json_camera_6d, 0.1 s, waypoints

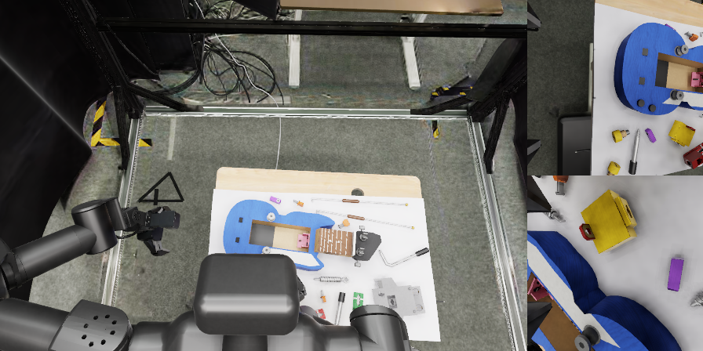R 95 325 1228, 21 -1 98, -57 -82 11, 93. L -290 184 1180, 41 34 85, -2 93 -36, 107. Camera 1364, 2 -36 -93
{"right": {"position": [0.095, 0.325, 1.228], "rotation": [-0.798, 0.577, 0.176, -0.566, -0.817, 0.111], "gripper": 0.093}, "left": {"position": [-0.290, 0.184, 1.180], "rotation": [0.913, -0.127, -0.388, -0.023, 0.933, -0.360], "gripper": 0.107}}

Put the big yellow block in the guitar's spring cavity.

{"right": {"position": [0.072, 0.390, 1.226], "rotation": [-0.565, 0.778, 0.275, -0.774, -0.615, 0.151], "gripper": 0.104}, "left": {"position": [-0.290, 0.184, 1.180], "rotation": [0.913, -0.120, -0.391, -0.030, 0.933, -0.358], "gripper": 0.107}}
